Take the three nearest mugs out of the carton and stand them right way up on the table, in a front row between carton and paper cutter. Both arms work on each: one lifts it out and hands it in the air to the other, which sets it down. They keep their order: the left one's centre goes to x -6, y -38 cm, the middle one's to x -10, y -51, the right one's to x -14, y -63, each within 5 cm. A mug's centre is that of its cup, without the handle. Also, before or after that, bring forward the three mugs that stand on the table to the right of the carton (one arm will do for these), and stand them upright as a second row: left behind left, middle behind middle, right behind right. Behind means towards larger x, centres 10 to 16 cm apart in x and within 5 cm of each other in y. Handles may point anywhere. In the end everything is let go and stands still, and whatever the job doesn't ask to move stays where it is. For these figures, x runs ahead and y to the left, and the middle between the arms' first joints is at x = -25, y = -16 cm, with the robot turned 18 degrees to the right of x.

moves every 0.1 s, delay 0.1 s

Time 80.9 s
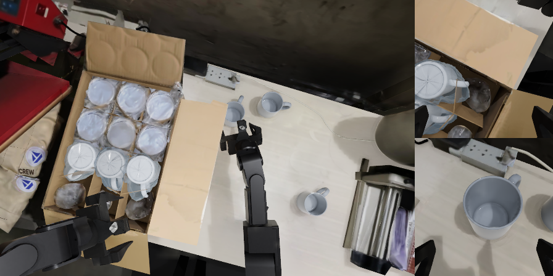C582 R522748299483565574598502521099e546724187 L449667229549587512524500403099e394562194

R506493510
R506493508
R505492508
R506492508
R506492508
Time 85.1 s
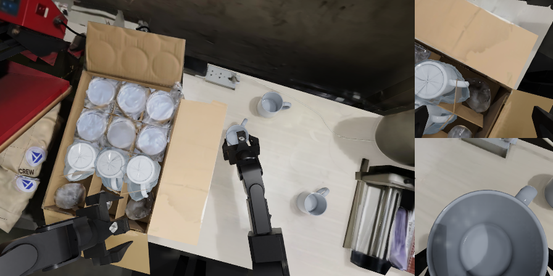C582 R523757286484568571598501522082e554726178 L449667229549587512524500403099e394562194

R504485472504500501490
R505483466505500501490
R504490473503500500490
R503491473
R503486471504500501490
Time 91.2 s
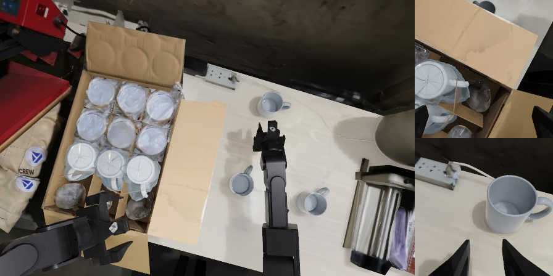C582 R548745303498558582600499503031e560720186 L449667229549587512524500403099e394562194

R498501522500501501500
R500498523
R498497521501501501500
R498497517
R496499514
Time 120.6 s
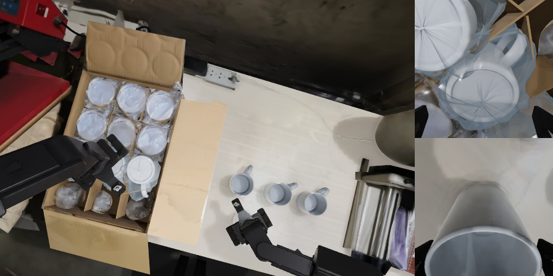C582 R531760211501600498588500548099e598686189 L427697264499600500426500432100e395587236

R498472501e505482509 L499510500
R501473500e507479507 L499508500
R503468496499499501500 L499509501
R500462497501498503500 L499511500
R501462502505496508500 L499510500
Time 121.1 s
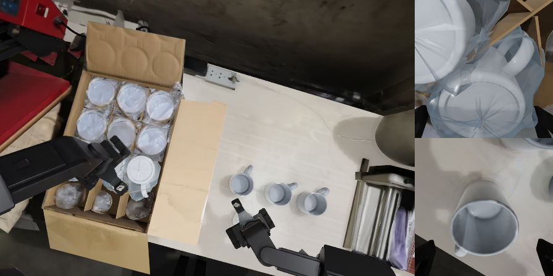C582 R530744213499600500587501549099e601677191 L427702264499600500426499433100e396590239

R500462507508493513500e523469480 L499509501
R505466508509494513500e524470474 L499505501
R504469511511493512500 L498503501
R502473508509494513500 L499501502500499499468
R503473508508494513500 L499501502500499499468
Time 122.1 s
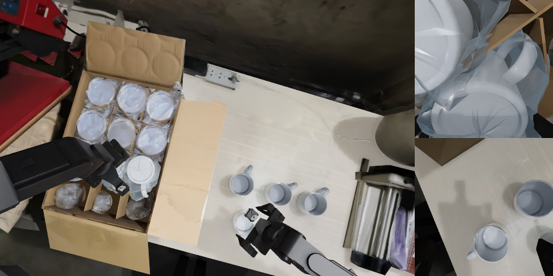C582 R526716221449583521562519576099e615658171 L427704264499600499426499433081e396591240

R510477516509496512500 L500478501
R511478516508496511500 L501463506
R510478517508497511500e503498487 L502453506
R510477517509497512500e502500489 L503448506503499499490
R509480514508496513500 L503448506503499499490
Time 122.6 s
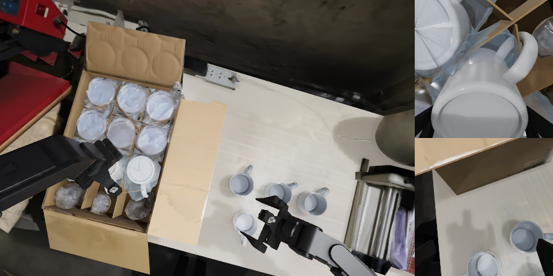C582 R525701227427564525546517587099e617654165 L425692262499600497426497433081e394584233

R510491510503498508500 L504457508504500499490
R509497509501501505500 L505467511505500500490
R505497505501501504500 L505475508503500500490
R505498503500500503500 L505477508
R504499502500500503500 L505478509504500499490
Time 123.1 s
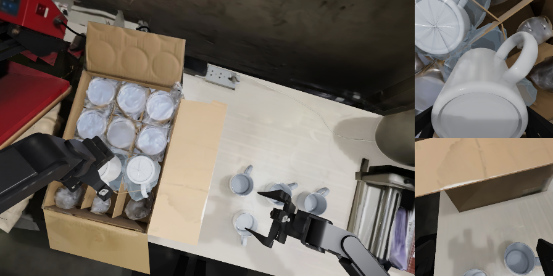C582 R527695230418551525537515592099e617653164 L425678262499600496426497432081e393577224

R505500504 L505480509504500500490
R504500502500501502500 L505482507504500500490
R503499502 L504482508504500500490
R504500502500501502500 L504481507503500499490
R503500502 L505482508503500499490
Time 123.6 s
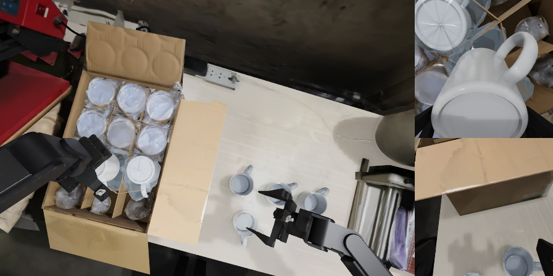C582 R527693231416548525536515592099e617653164 L425674262500600496427497432081e393575222

R504502502 L505485508504500500490e507491493
R503503501 L504488508504500500490
R503503500 L503490506503500500490
R503503500 L502491505
R502503500 L502491506
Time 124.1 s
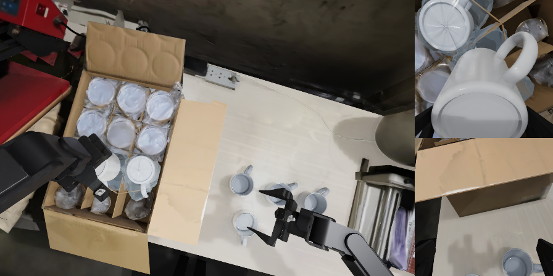C582 R528693232416547526537515592099e617654164 L426672262500600496426498432081e394574221

R501502499 L502491506503500500490
L501493505
L501496503
L500498502
hold
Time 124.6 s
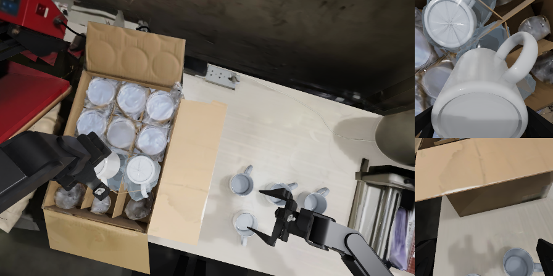C582 R528694232416547526537515592099e617654164 L427670263500600498427499432081e394573220

hold
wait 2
R499499500501499501500 L502499499500499499490
R499498501 L504499498499498497490
R499497503502499502500 L509497496497496493490
R498494504503498503500 L514496493495494490490
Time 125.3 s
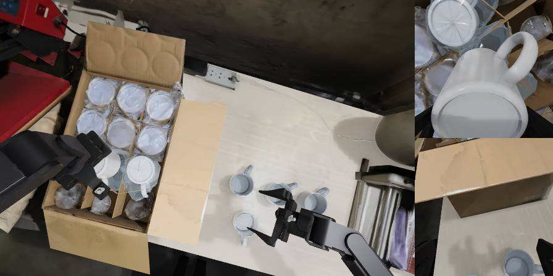C582 R527692232414545525536515592099e617654164 L428669263504600497428501431081e394573219

R497491505503497504500 L516495493495493487490
R494488506504496505500 L518494492494492484490
R493484509506496507500 L518495491493491483490
R492481510507495508500 L517496492493490483490
R492481511507495507500 L518495492493490483490
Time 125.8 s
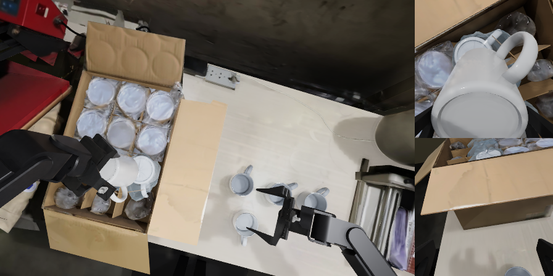C582 R525686234408533522527513595099e616656167 L439666259529595489439510421081e391574218

R492481511507496507500 L518494491493491483490
R492480511507496507500 L518494489493491483490
R492480510507495507500 L519495487492491483490
R492479511508495508500 L519496485492492483490
R493478512508495508500 L519498482491493483490
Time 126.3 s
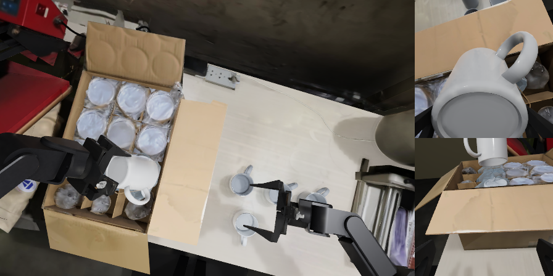C582 R520678237403517516518507598099e614659173 L449662257556582489457517411081e386577217

R493478512508495507500 L519497481491493483490
R492478512508496507500 L519496482491493483490
R492476511508496508500 L520495482491493483490
R492476510508495507500 L520496482491493483490
R490477511508495507500e489512520 L520497480490494482490
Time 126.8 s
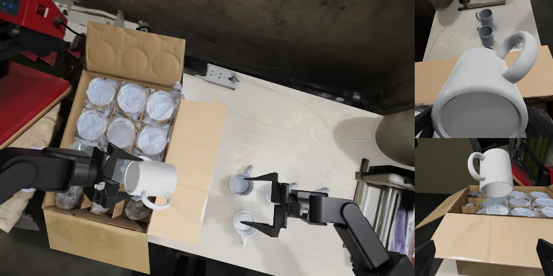C582 R517668240400500509509499600099e611664180 L459658253578563492476517405081e380581217

R488477511508495508500e488513521 L520498479489494482490
R481479508507495509500 L520499479489494483490
R478488505505496506500 L519498479490495484490
R484491502504497504500 L513499481492497489490
R486495501503498503500 L512499482492497490490
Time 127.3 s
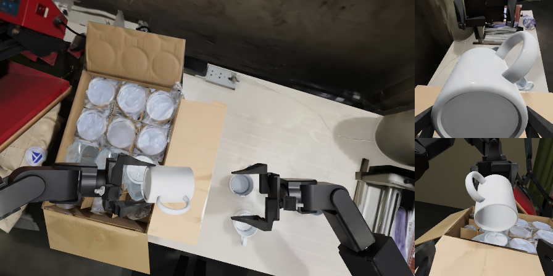C582 R510660243401489501502489599099e606668188 L467656250590543496490512401081e376586219

R486497501502498503500 L514496485492496488490
R484497499502497503500 L512498484492498488490
R489498499 L508500485493499492490
R492498499 L506499488494498493490
R491498498 L507497488495498492490
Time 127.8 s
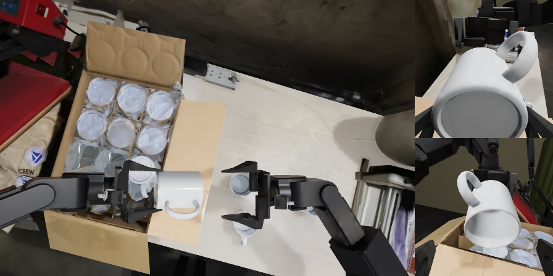C582 R505658245401485500502487599099e603671193 L473654247596530501498507400081e375589222

R489498496502498501500 L507498487494498492490
R489498495502497501500 L507499487493498492490
R492499496 L505499488495500494490
R493498496 L503500489495500495490
R493498496 L504498491495499494490
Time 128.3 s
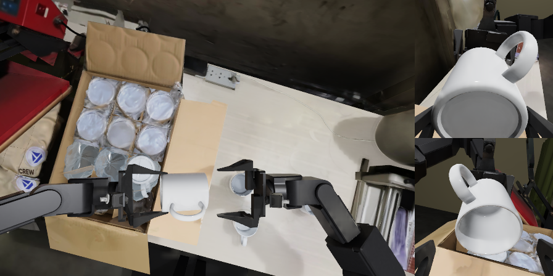C582 R502658245401484499501486599099e602672194 L475653245597522503502504400081e375590224

R493498495 L503499491495499495490
R494498494e496505503 L501501490496500497490
R495498494e497505502 L500500491496500497490
R495497494501498502500 L500500492496500497490
R496498495 L500500493496500497490
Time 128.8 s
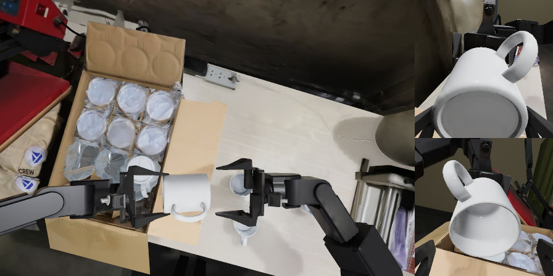C582 R501658246401484500502486599099e601673195 L476653245598520504503503400081e375591224

R495499494 L500500493496500497490
R496499495 L500500495498500498490
R498499497 L500499497
hold
hold
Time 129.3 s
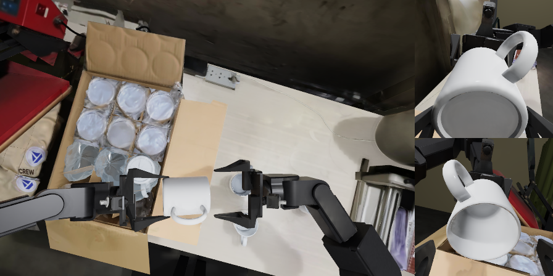C582 R500657245401483498501486599099e601674195 L476653243598518503503500400081e374592224

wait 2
R498501499
R497502499
R495502497
R495502498
R491502498
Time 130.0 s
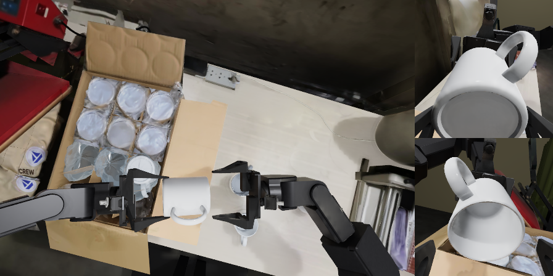C582 R499658244401483498500485599099e600675195 L476653243598518503503500400081e374593224

R488501498
R485500497
R485499497
R490501498
R491501498
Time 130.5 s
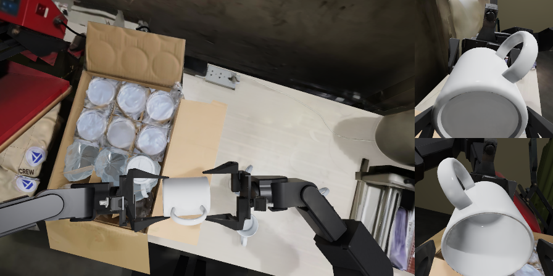C582 R493657243402482497500485599099e597677198 L476653243598518503503500400081e374593224

R491501500
R490500498
R492500498
R493500499
R492500500
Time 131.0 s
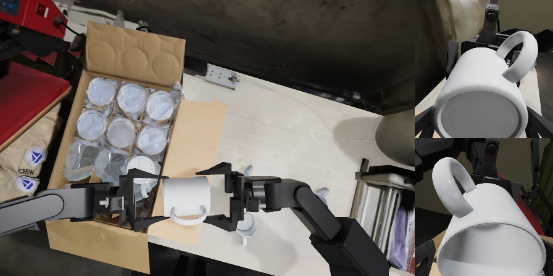C582 R490657243402482498501486599099e596678200 L476653243598518503503500400081e374593224

R492500499
R495500499
R498500499
R499500500500500499469
R499500501500500499469
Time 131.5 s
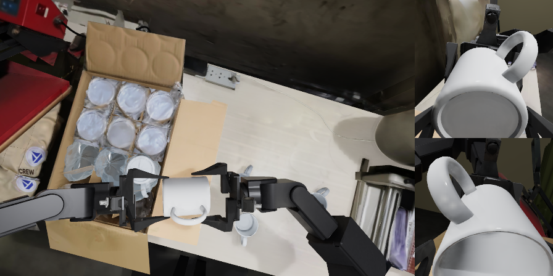C582 R488657243402482499501486599085e595678201 L476653243598518503503500400081e374593224

R499500500500499499483
R499500499500499499485
R499501500501500499485
R499501500501500499485
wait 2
L500500501500500500521
L500500501500500500521
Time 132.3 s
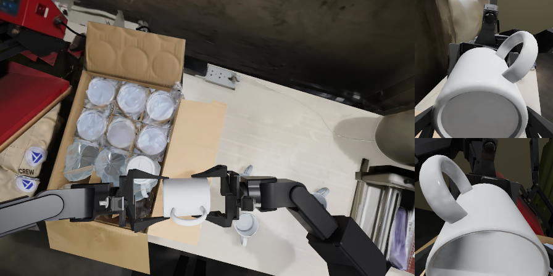C582 R487657243401483498501486599084e595678201 L476653243598517503503500400085e373593224

R500498500 L494501501500500501514
R503491502500501503490 L488501500
R508492502499501501490 L479501504500498504500
R512497501498502499490 L473502507500498508500
R524504501496505494490 L477507513499496512500
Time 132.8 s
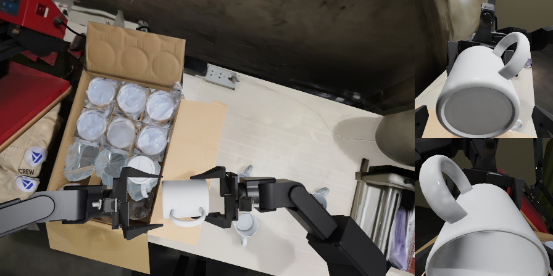C582 R488658243401484498500487599084e597676199 L470654241597523501502496400099e370593220

R534509499494507491490 L484512518499494516500
R537514494493509488490 L488515515498495518500
R533516489491508488490 L491514512499497518500
R522513486494505491490 L493510509500498513500
R521513486494505492490 L492510510499497513500
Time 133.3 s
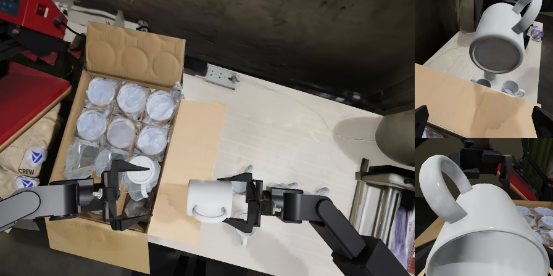C582 R504664241401503512512500599084e607668186 L464660246588547506510494401099e372587215

R524516484492506490490 L490512511498496516500
R521515486494506491490 L492509511500498513500
R523515487494506491490e513489469 L492509511500498513500
R524519483491506490490 L489512512498496516500
R520514485493506493490 L491509510499498513500
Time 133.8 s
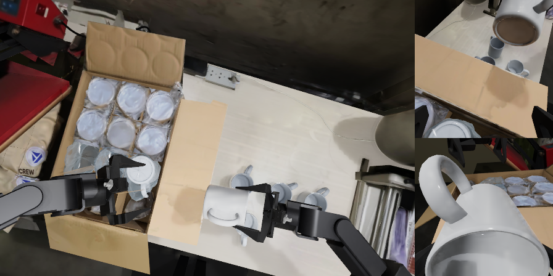C582 R513671235404520520522508597084e614661173 L460666249575566507517491402099e380580216

R523519485492507492490 L491509511500498513500
R524522483490507491490 L488512512499496516500
R520520483491505492490 L491510510499498514500
R522520484491506492490 L491510510499498514500
R524522483490508490490 L488514512498496516500
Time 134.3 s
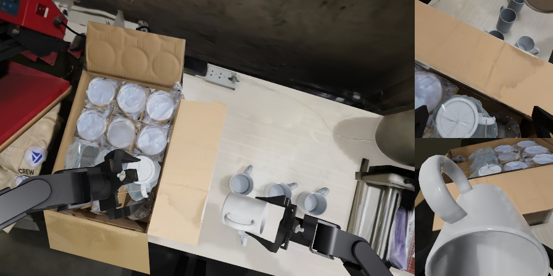C582 R524678230411537528535515592084e618654159 L457670252560580508523492403099e392573217

R520520484491506492490 L491513509498498514500
R520520484491506492490 L491513510498498514500
R521524483489508490490 L488515511497497517500
R517520483491506493490 L490512509498498513500
R518520483491506492490 L491512510498498513500
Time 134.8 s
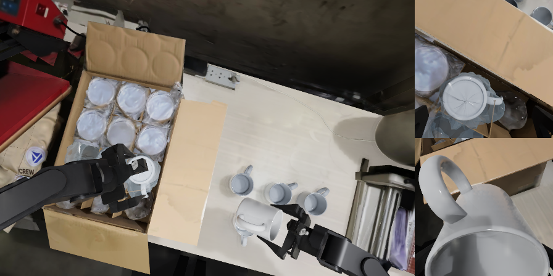C582 R535687224423555532550520584084e619648150 L453676255540591505528493404099e404569221

R521525483489508489490 L488517511497496517500
R514519484492505493490 L492514509499499514500
R515521484491505493490 L494515506498499513500
R519526484489508489490 L492520507497496517500
R521532480487509487490 L494525506497498519500
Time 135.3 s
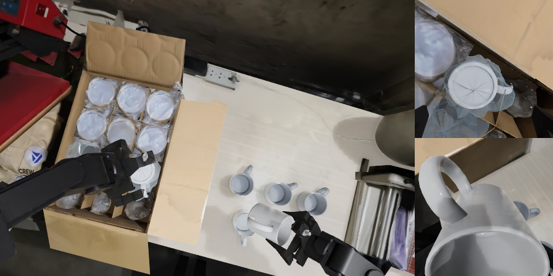C582 R544696220437571532563522574084e619644145 L450684258518598502537495407099e417570226

R520532478487509487490 L496523504498499516500e528512520
R517531480488508488490 L498515504499499511500e507511515
R516531479488508488490 L503510501498500505500
R517531479487509487490 L500504503
R516531479487508488490 L499502504e487505505
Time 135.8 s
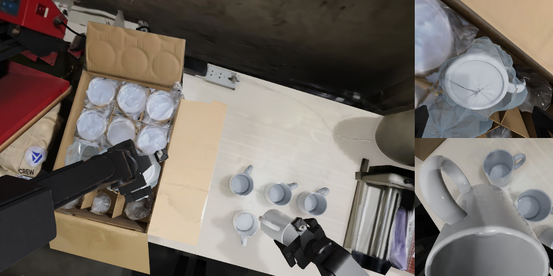C582 R555711213462589525580518557084e619644144 L449691258501600499538499408099e426573232

R513532480487508488490 L499501504e483505504
R513535481487508488490 L501502501
R505537483488506490490 L498502502
R504538484488506490490e498529516 L499501502
R502530487491504494490e498524510 L498501502e488504503
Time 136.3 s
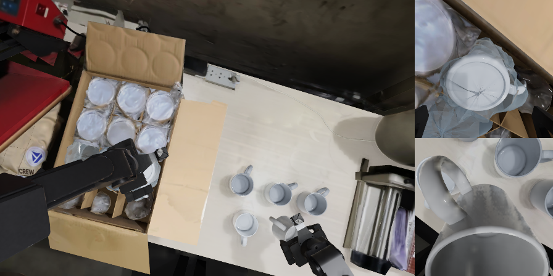C582 R562725208485598513590508542084e619649148 L449691258501600499539499408099e422575234

R501532491493505496490 L499500502e485505503
R506535496493506492490 L502500500
R504544494490506492490
R501532490492503496490
R504531492495502497490
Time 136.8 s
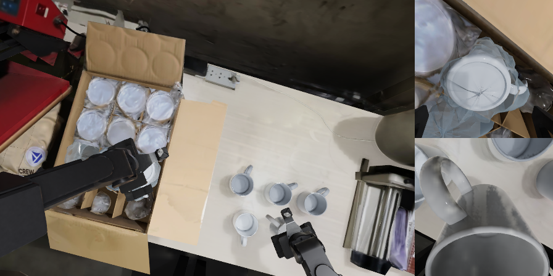C582 R560741207495600503594503535084e616663157 L449691259500600499539499408099e419576234

R507534493496503496490 Le487504502
R506540491494503497490 Le485505502
R502529490495501498490 L501501498
R506523492497502497490
R505522493497501498490
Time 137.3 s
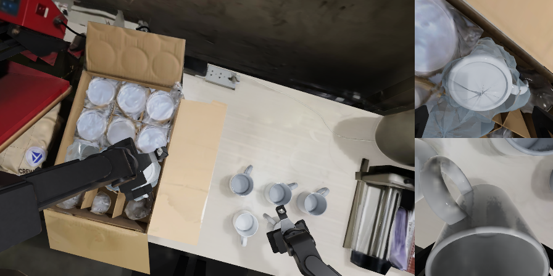C582 R561751207499600502594501533084e614670161 L448691259500600499539499408099e416577235

R504523492497501499490
R505520491497501499490 Le490504502
R505517490497501498490 Le488505502
R504515492497500498490 L501501498
R502514491497500499490
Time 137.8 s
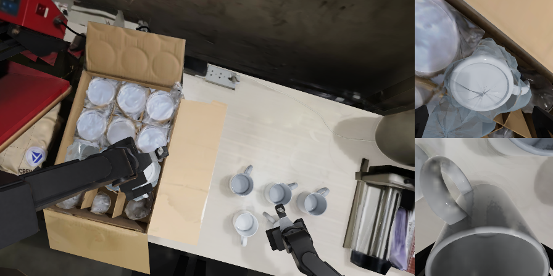C582 R561758207499600501595500532084e613673161 L449691259500600500539500408099e414578235

R504514492e498508495
R505515491497500499490
R504514492 Le490505502
R505509494 Le490505502
R504507494 L501501499
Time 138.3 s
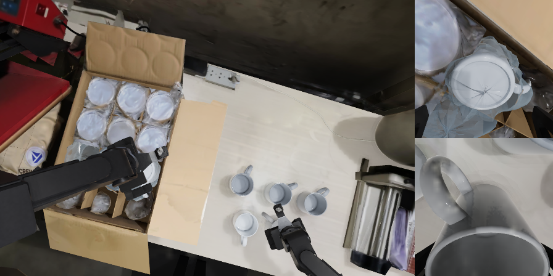C582 R562761206499600500595501533084e612675161 L448691259500600499539499408099e412578236

R504506493 L500500500
R504506493
R504506493
R504506493
R503504495
R502502497
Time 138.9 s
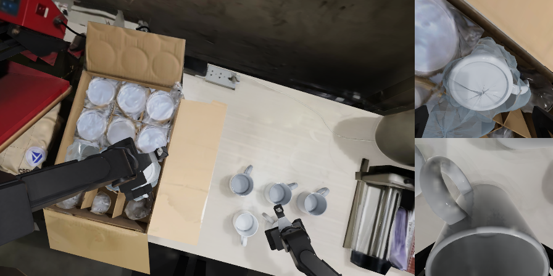C582 R562762205500600499595501532084e612675161 L448691259500600499539499408099e411579236

R501501499
R501501499
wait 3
R500500499500501500517 L500504500
R500500500500500500517 L500508500
R500495499500500500513 L499514498
R500491499 L499518498
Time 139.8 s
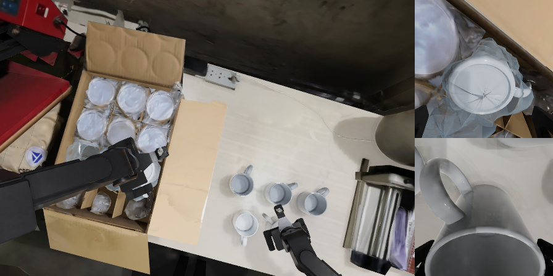C582 R562762205500600499595500532098e613675161 L448694260500600500539500408099e412581238

R500479500 L498519497
R498468501 L499517497e500513512
R500459504 L499513498e499510509
R498456506503499502500 L501511497
R497460506503499502500 L499508499
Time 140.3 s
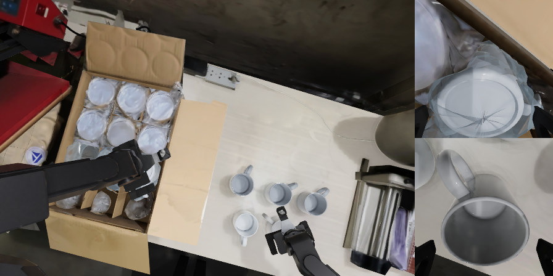C582 R562750204500600498595501532098e614669158 L448702259499600500539500408099e413586243

R495462507503498506500 L499507499
R491461511504497511500 L499506499
R497467512505498507500 L499505499
R496471514506498509500 L499503500
R488472514505496514500
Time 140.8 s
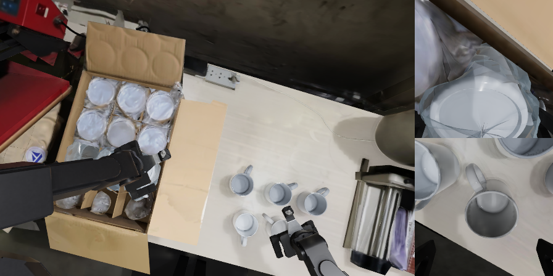C582 R558736207483599500592516535098e617661154 L448704259500600499539500408099e413588245

R494469518506497513500 L499501500500500500469
R494470519506498514500 L499501500500500500469
R497472519506499513500 L499501500500500500483
R498473519505499513500 L500500500500500500489
R498473520505499514500 L500498500500500500489
